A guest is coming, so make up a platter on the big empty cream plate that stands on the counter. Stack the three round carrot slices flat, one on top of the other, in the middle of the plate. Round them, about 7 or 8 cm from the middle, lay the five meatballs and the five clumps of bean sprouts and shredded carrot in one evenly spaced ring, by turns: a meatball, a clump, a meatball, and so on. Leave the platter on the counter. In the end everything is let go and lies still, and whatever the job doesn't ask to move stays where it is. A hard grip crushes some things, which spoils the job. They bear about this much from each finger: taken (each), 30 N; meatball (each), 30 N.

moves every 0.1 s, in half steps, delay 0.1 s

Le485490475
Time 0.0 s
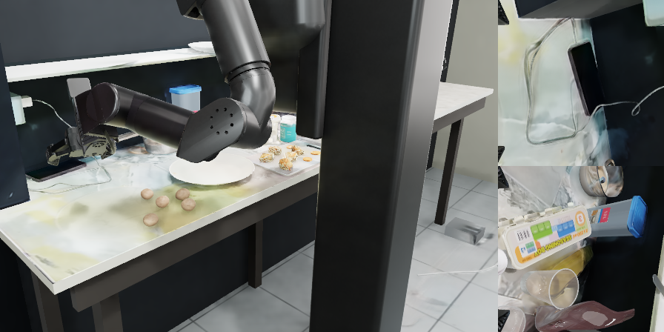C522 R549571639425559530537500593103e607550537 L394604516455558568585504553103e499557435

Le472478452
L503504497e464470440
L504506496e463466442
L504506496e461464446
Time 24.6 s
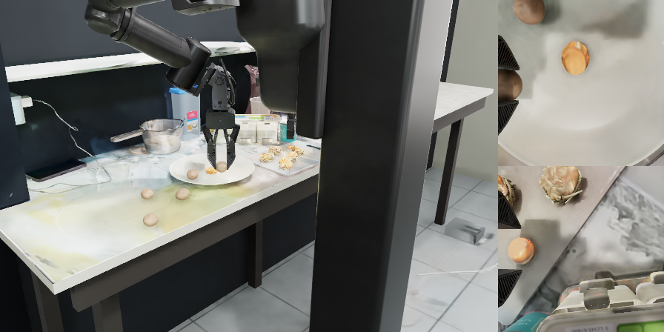C522 R539623622500600499515501599039e593497622 L483622550500600500600500503029e424511511

R503540500 L504538496e509536492
R506534500 L505530493e505536487
R506526500 L506518495
R503516500 L504508499
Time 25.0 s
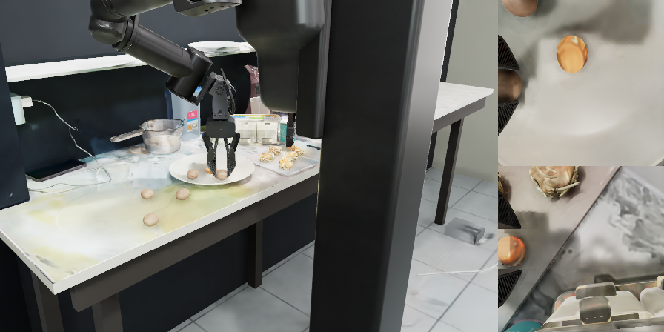C522 R539629622500600499515501599039e590499623 L483628550500600500600500503029e426516511

R501508501 L503502500
L504500499
L504500499e499510493
L504500499e499510493
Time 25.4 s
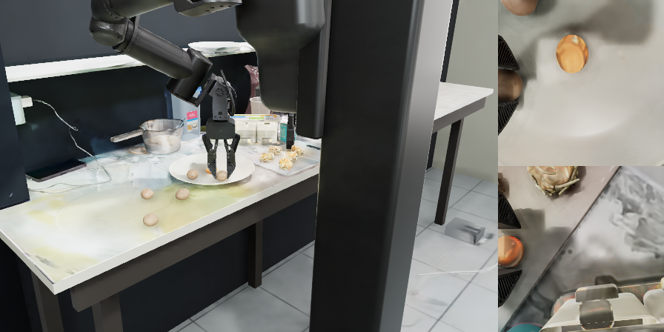C522 R539631622500600499515501599039e589500623 L483629550499600500600501503029e426517510

L503502497
hold
hold
R500500500500500500493 L500500500500500500518
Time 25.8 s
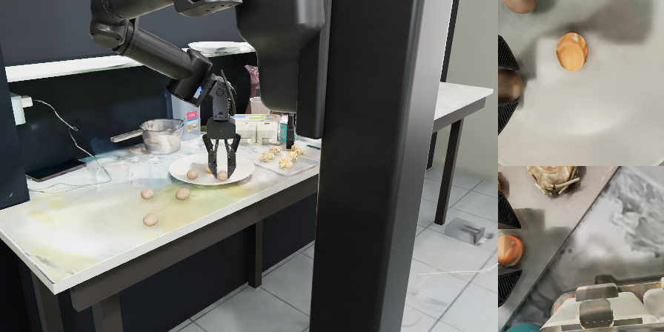C522 R539631622500600499515501599039e589500623 L483629550500600500600500503029e426518510

R500500500500500500493 L500500500500500500518
R500500500500500500486 L497482497500500500514
R500500500500500500486 L494466497500500500505
R500500500500500500486 L456458478e464474455
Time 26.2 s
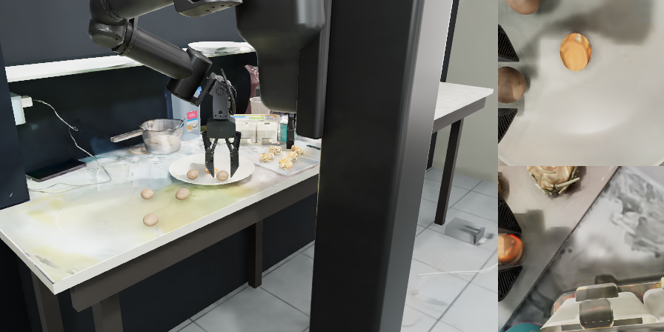C522 R539631623500600499515501599030e589500623 L483627549500600499600500503045e424517508

R500500500500500500486 L417458460e447460424
R500484500500500500493 L386474444
R500468500500500500493 L378488438
R478440485501500501493 L374498431
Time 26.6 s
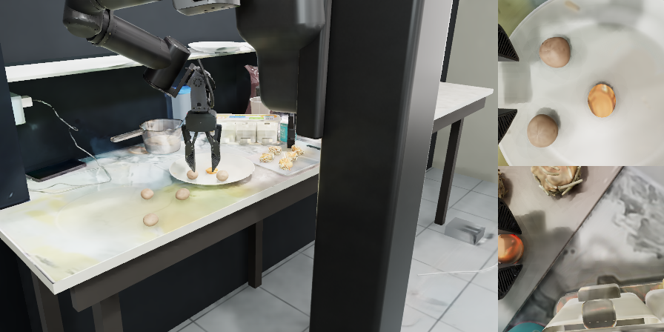C522 R540629622501600499514501599029e589499623 L468621540501600500600499502046e416510495

R456422473 L376498430
R422444447 L381500436
R404476431 L386502439
R397494415 L417508457
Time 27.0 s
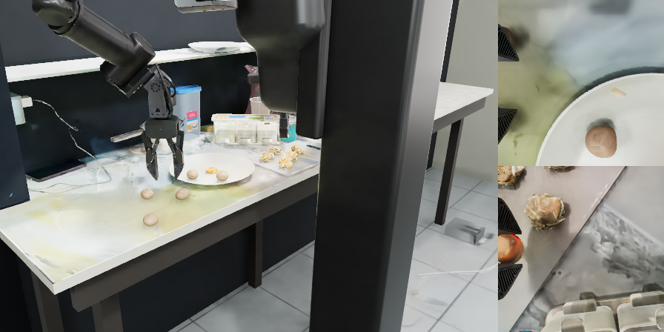C522 R530619614501600500516500599029e586497624 L445622526501600500600499502046e411504476

R402498414 L446512471
R403500415 L477506486
R403500415 L490502495
R402500414
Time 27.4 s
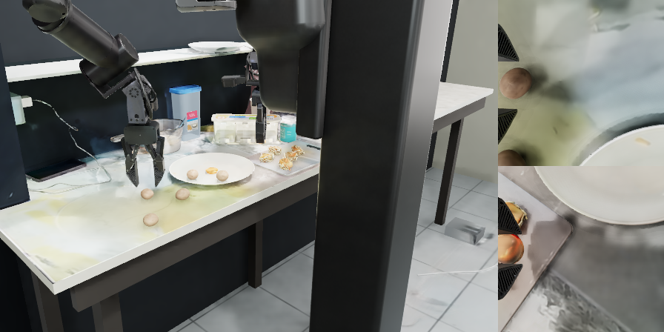C522 R510618597500600500515500599029e565501627 L435623521500600500600500503046e410502469

R402500414
R402500414
R402498414
R406500418
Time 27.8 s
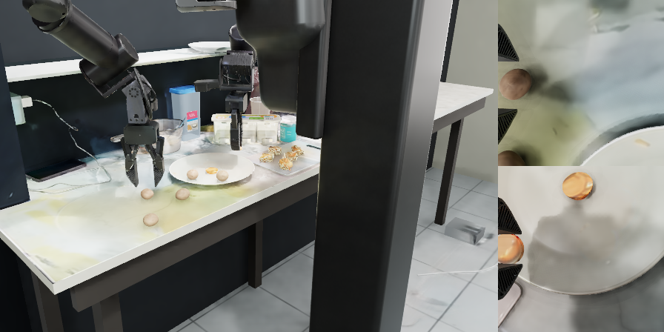C522 R491618580501600500515500599029e543506624 L435623521500600500600500503046e410502469

R410502423
R434504443
R458504463
R482502487
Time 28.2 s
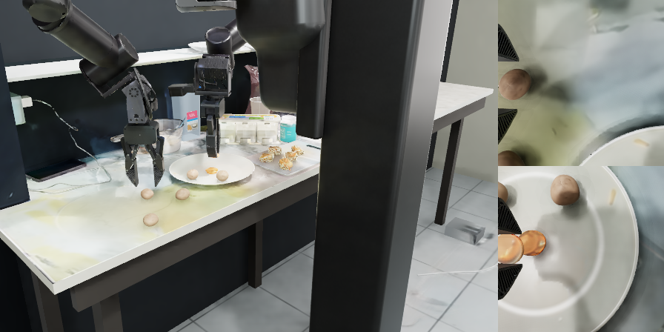C522 R476619566500600500514500599029e527510617 L435623521500600500600500503046e410502469

R493498495
R497498500
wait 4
R500510500 L499508499
R500522500 L500516497
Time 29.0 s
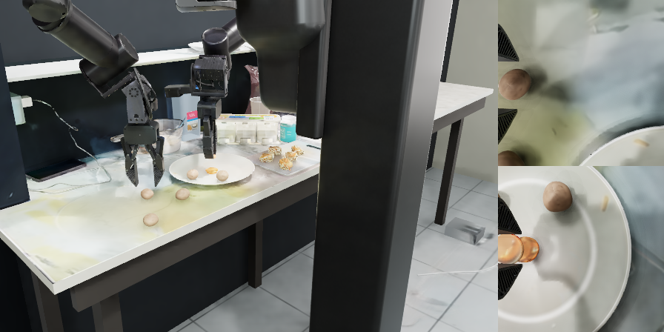C522 R474619565500600500514500599029e525511615 L435624522500600500600500503046e410502469

R503534500 L503524494
R503542500 L503528494
R503536500 L503522494
R504528499 L504514496
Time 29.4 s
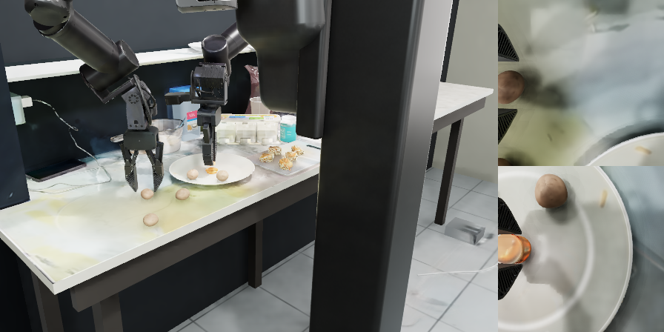C522 R473625565500600500514500599029e524513614 L434628522500600500600500503046e410504470

R503518500 L503506497
R503510500 L503502497
R501504501 L503502497
R501504501 L503502497
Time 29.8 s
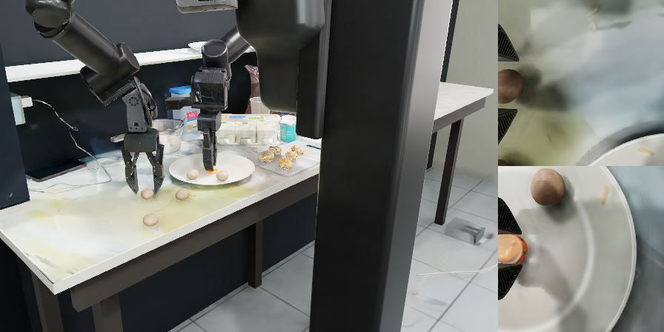C522 R474628565500600500515500599029e524515613 L435629521500600500600500503046e411504471

R501504501 L503502497
hold
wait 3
R500500500500500500523 L500504500500500500493
R500500500500500500523 L500508500500500500493
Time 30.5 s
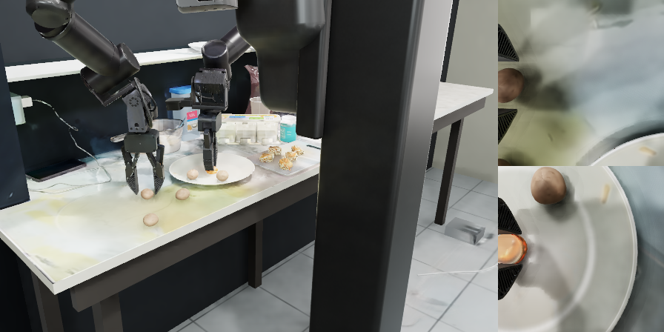C522 R474629565500600500514500599030e524515613 L435629521500600500600500503045e411505471

R503486500500500500518 L500508500500500500486
R504470502500500500507 L501506499500500500486
R534458523 L500504500500500500486
R562454541 L500502500500500500489
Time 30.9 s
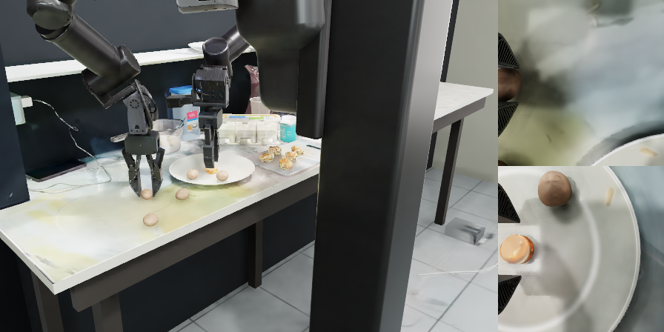C522 R476625566500600500514500599050e526513615 L435630521500600500600500503031e411505471

R590472556 L499486499500500500492
R602490561 L499470499500500500493
R614498561 L505444523500500500493
R612498560 L512424549
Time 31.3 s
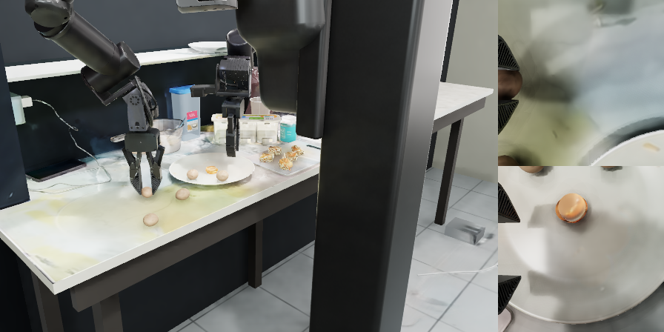C522 R493621577500600500514500599051e544508623 L436627520500600499600500503028e411504472

R604500557 L527444592
R598504554 L538474615
R569506537 L547492622
R546508523 L552498621
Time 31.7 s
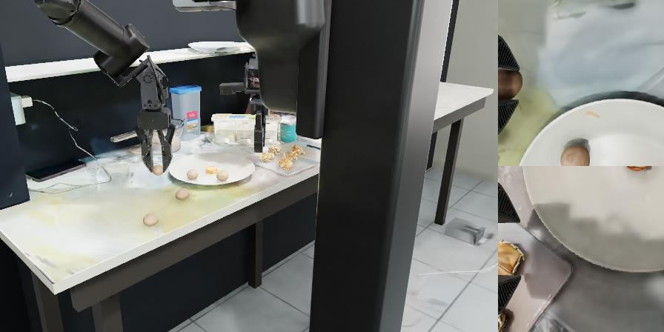C522 R513622588500600500514500599051e563505627 L442618538500600499600500504028e412501484

R517504509 L553500620
R508500503 L553500620
L549506612
L548510605
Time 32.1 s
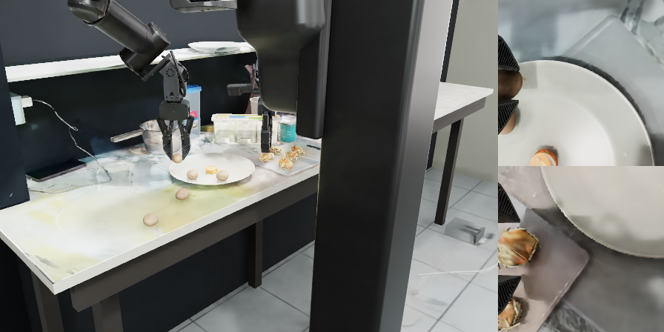C522 R517623590500600500514500599051e568504627 L451618561500600499600500504028e419503506

L537516572
L526518546
L511512517
L504504504
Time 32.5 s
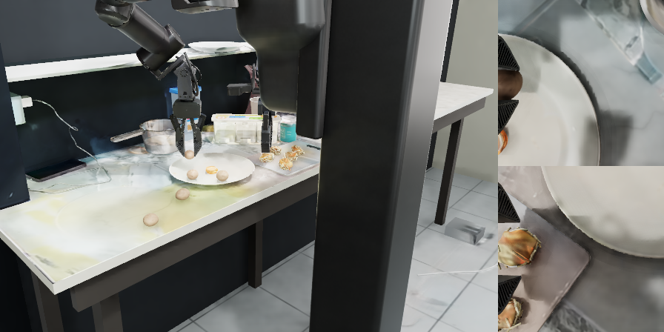C522 R517623590500600500514500599051e568504627 L457621574500600500600500503028e428506518

hold
hold
R500512497 L500510500
R500524494 L500522500
R503536494 L501532499
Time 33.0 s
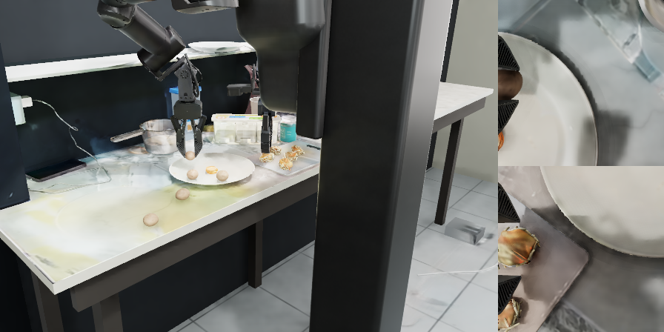C522 R517624590500600500514500599051e568505627 L457622574500600500600500503028e429508519

R503540497 L501538499e509538495
R501530499 L503528497e506536492
R500520497 L509518498
R500510497 L504506502
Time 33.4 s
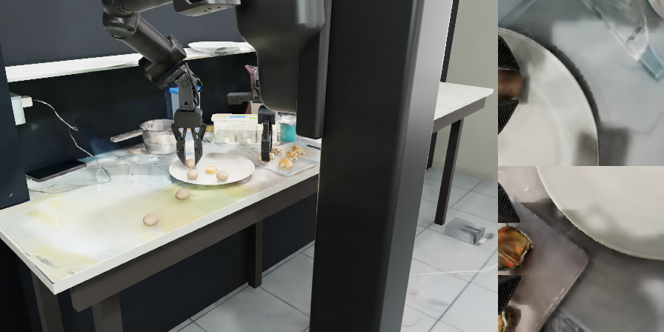C522 R517630589500600500514500599051e566508627 L457628574500600500600500503028e430513519

R501504499
hold
hold
R500502500500500500493 L501500501501500499521
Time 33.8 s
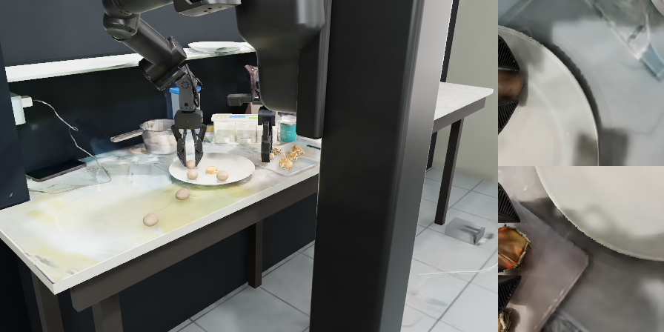C522 R517631589500600500514500599051e566508626 L457629574500600499600500503028e431513519

R500502500500500500493 L501500501501500499521
R500500500500500500486 L500482497500500500517
R499500499500500500486 L500466494500500500506
R499500499500500500486 L496458457e457492447
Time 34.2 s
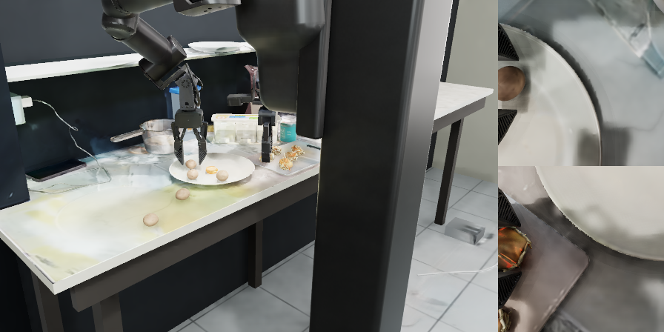C522 R517631589500600500514500599040e566508626 L458627573500600499600500503048e429513517

R500500500500500500486 L495458418e438494415
R500500500500500500486 L502478381
R500500500500500500486 L503492370
R500486500500500500486 L500500364
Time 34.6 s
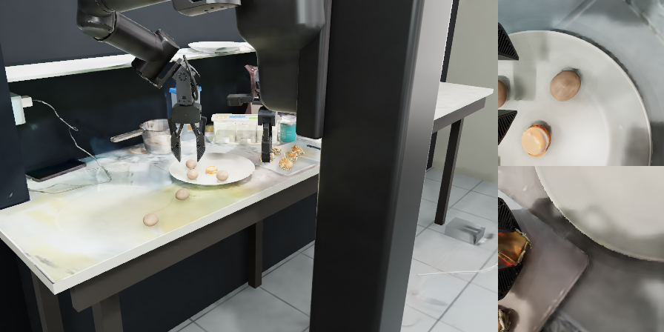C522 R517631589500600500514500599029e565508626 L458621557500600501600500503048e420512502

R500472500500500500493 L503502361
R475448493500502500493 L503506367
R448434488501502501493 L502510373
R407452479 L502514408
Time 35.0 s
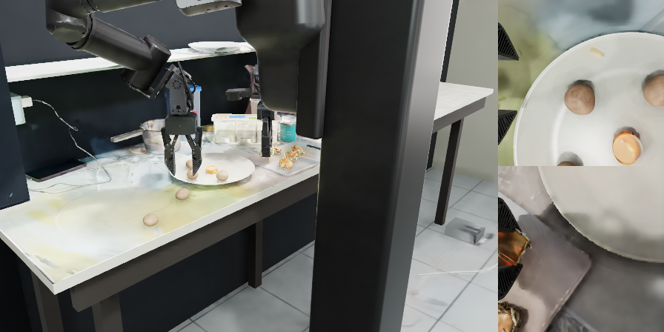C522 R516624588502600500516500599029e564506627 L458621531500600501600500502048e413512481

R388478470 L502514441
R384498468 L503508473
R395508469 L503504489
R429512479
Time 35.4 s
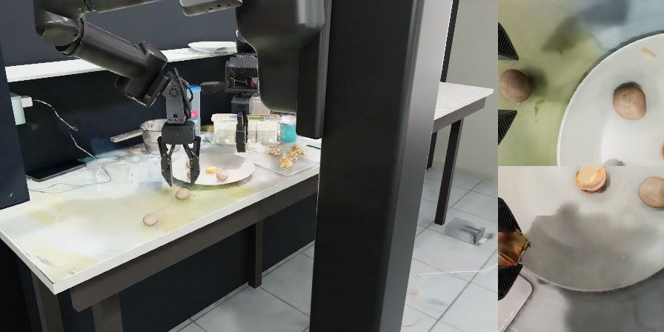C522 R495620582501600500515500599029e548506625 L458623521500600500600500503048e412513471

R455512487
R480508494
R492502494
hold
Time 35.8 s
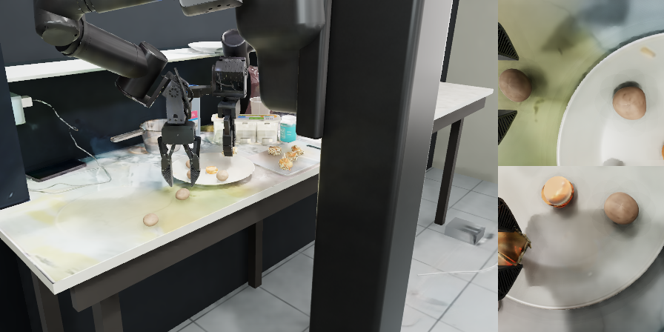C522 R488622580500600501515499599029e539508622 L459623521500600500600500503048e412513471

R497498497
R496498498
R496498498
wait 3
R500510500 L501508499
R500522500 L500516497
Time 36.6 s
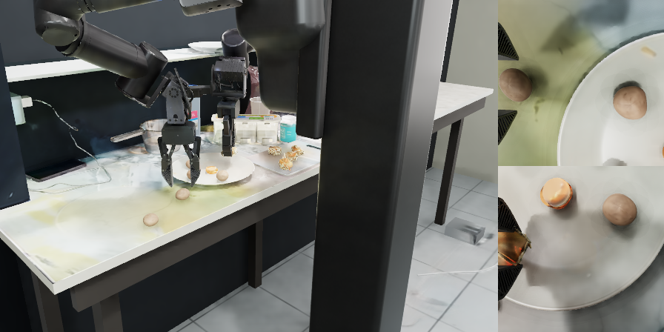C522 R487623579500600500515500599029e539508622 L459624521500600500600500503048e413513471

R501532501 L500524497
R506538500 L500526500
R506530500 L500520500
R506520500 L501512499
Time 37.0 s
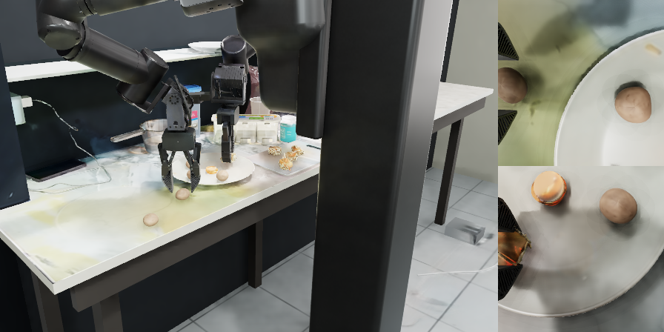C522 R487628579500600500515500599029e538511621 L459628521500600500600500503048e413515472

R501510501 L500506500
R503504500
hold
R504502502
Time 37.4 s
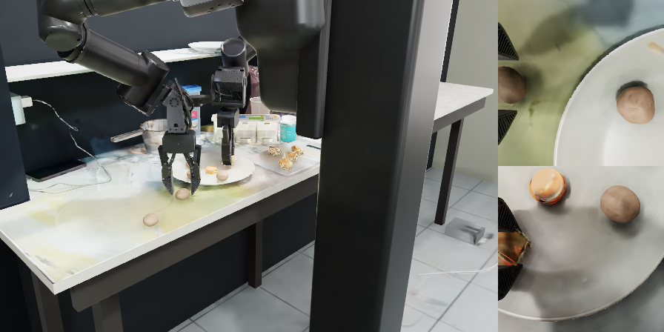C522 R487630579500600500515500599029e537512621 L459629521500600500600500503048e413515472

R504502502
R504502502
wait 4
R501500501500500500518 L500504500500500500493
R500500500500500500518 L500508500500500500493
R500486500500500500514 L500508500500500500486
R500472500500500500505 L501504499500500500486
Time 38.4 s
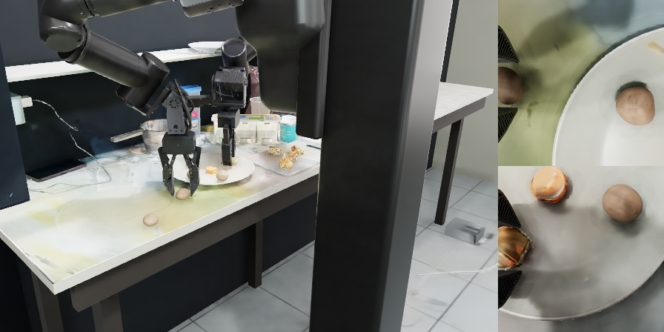C522 R487629579500600500515500599043e538512621 L459630521500600500600500503042e413516472

R522454521 L501502501500500500486
R545446540 L500500500500500500488
R572464561 L500484500500500500492
R586486570 L500468500500500500493
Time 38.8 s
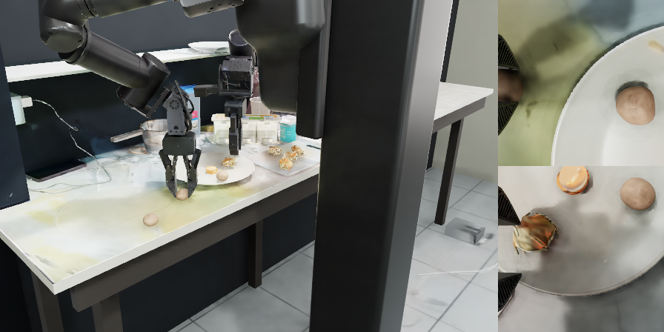C522 R494622584500600500515500599046e547506625 L459630521500600500600500503030e413516473

R599496572 L510444523501492501493
R596496572 L524426546501486501493
R591500566 L548448581503480500490
R584504562 L564476605504474502490
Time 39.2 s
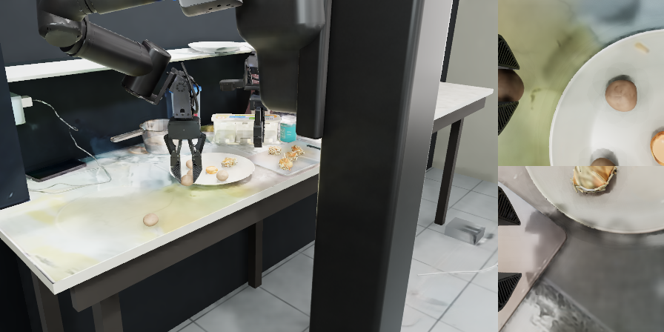C522 R513621599500600500514500599046e567501627 L463620526500600499599500511030e413514476

R558506542 L578494608503472500490
R536506527 L583498603500472497504
R514502512 L581500602500472497500e547528604
R507500505 L582500604501472499490e554522603
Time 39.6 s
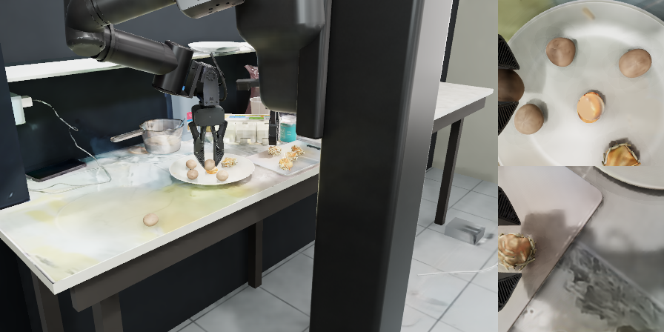C522 R524622606500600500515500599046e578500626 L477618547500600500594500533030e419521493

L574504598501476501490
L573510591500476500504
L553514563499482499500
L537516537499490499490
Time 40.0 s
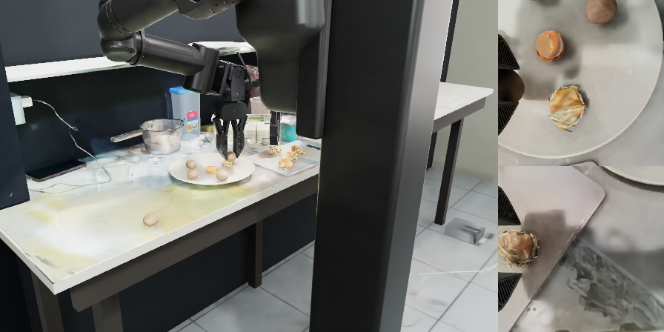C522 R524622607500600500515500599046e579500626 L490620566499600500587500550030e430526510

L515510516
L507502505500498500504
hold
L500498500500500500490
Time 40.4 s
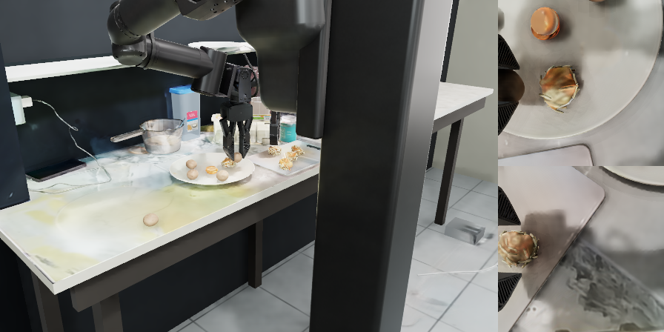C522 R524622607500600500515500599046e579499626 L493621569500600500585500552030e434528513

hold
L500498500500500500504
R499512499 L499510501
R499526499 L499522501500500500490
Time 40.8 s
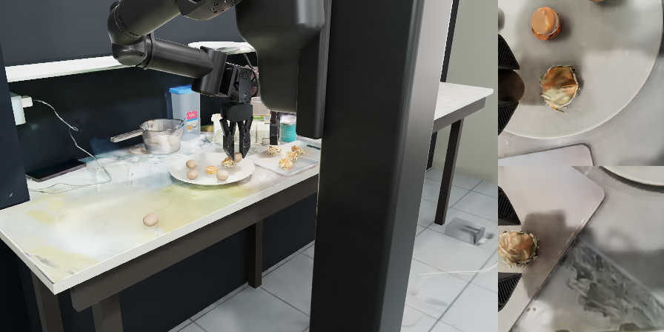C522 R524622607500600500515500599046e579500626 L493622569500600500585500552030e434528513

R500538497 L500532500
R503542497 L503538497500500500504
R503532497 L503528497
R503520497 L502518496499500499490
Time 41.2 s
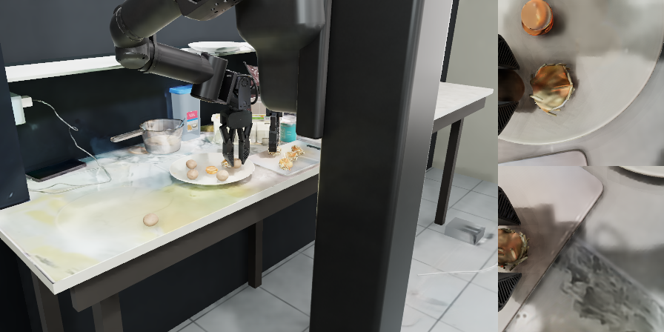C522 R524629607500600500515500599046e576502626 L493627570499600500585500553030e436530514

R500510497 L501508499
R500504500 L501504499500500500504
hold
L501502499500500500490
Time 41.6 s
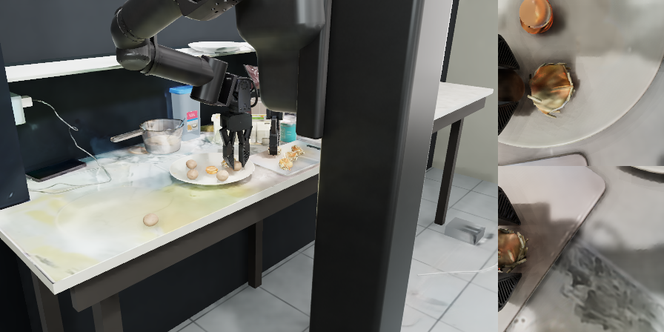C522 R524631606500600500515500599046e575503626 L493629569500600500585500553030e436531514

hold
R500502500500498500493 L501500499500500500518
R499500499500498500493 L501500499500500500518
R500500500499500499486 L499484496500500500515
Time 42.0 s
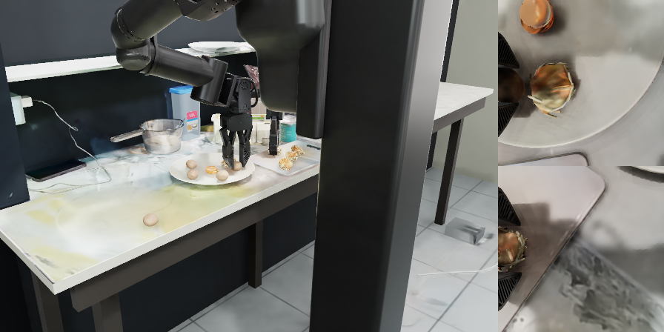C522 R524631607500600500515500599043e575503626 L493629569500600500585500553037e436530513

R500500500500500500486 L496466496500500500506
R499500501500500500486 L472456461
R499498499500500500486 L449456427
R501498499500500500486 L429478397
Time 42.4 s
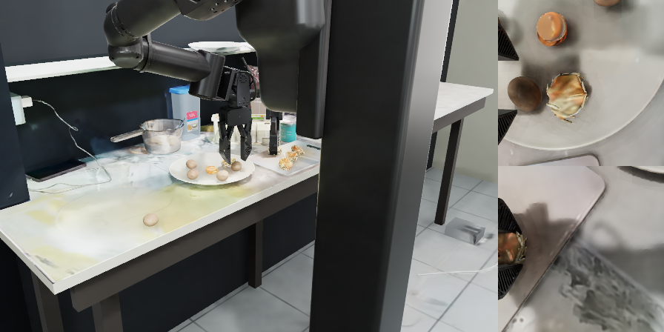C522 R524631607500600500515500599027e575503627 L491622563501600500585499552047e431528508

R500500500500500500486 L425492386
R500482500500500500493 L424500379e439458396
R499466501500500500493 L426500381e446450392
R473446476501500501493 L420498383
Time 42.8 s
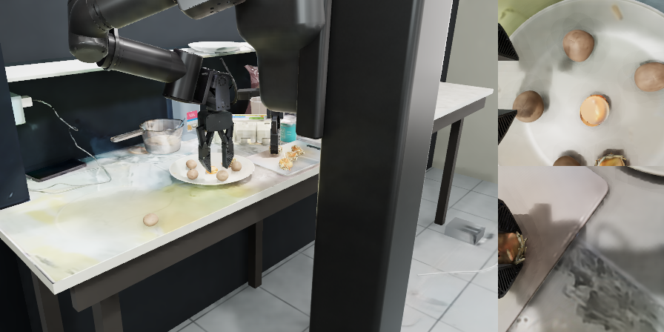C522 R525629606501600500514500599027e575503627 L478621541501600501585499552047e419522488

R448436450 L424498382
R421458420 L424498379
R409486407 L426498381
R410498396 L424496382
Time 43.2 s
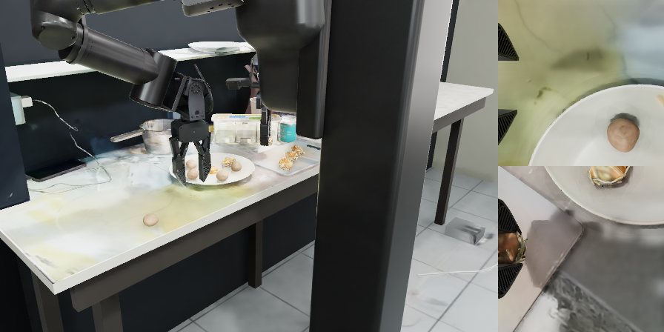C522 R514620595501600501516499599027e567502627 L464621517501600501586499551047e414513462

R414500394 L424496382
R411502397 L427500388
R411502394 L429504394
R410500396 L447510424
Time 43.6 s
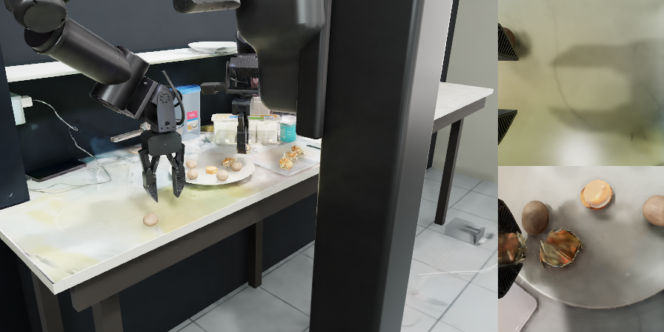C522 R496619575501600501515499599027e545508624 L451621494501600500586499551047e419505436

R410500396 L464512452
R414504400 L484508480
R419506403 L493502493
R442508431
